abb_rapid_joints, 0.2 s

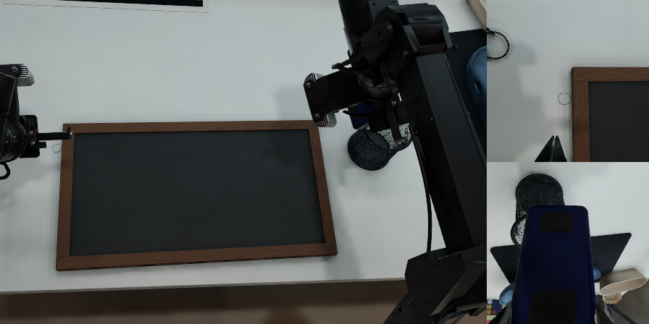R joints 10 104 108 -82 26 -93, 386 -314 228, 24 -41 -88, 96 21 17, 52. L joints -16 86 61 -33 -2 -17, 364 206 115, 48 -11 -87, 0 -99 12, 0. Camera 9 -1 869, 38 -14 -91, -5 -99 14
T_ROB_R: MoveAbsJ [10.1,103.9,108.5,-81.5,26.1,-92.6], vmax, fine, tool0;
T_ROB_R: g_MoveTo 52.4;
T_ROB_L: MoveAbsJ [-16.0,85.6,60.8,-33.1,-2.4,-16.7], vmax, fine, tool0;
T_ROB_L: g_MoveTo 0.0;

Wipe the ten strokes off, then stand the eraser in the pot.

T_ROB_R: MoveAbsJ [6.7,104.1,105.8,-78.7,28.3,-102.6], vmax, fine, tool0;
T_ROB_R: g_MoveTo 11.7;
T_ROB_L: MoveAbsJ [-15.9,83.4,59.6,-32.2,-2.9,-16.2], vmax, fine, tool0;
